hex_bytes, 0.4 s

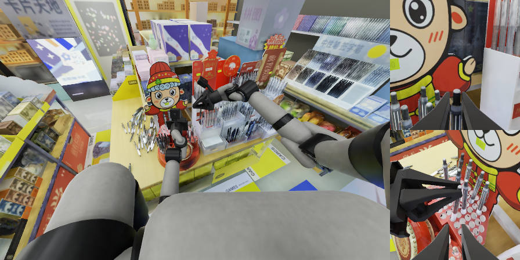R 6 345 515, -84 53 10, 13 1 99, 11. L -74 395 522, 5 -14 99, 100 0 -5, 10. Base. Camera 676, 1 71 71, 100 -2 0

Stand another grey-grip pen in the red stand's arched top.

800800800800800800E067878007DF800800800FFF800800800
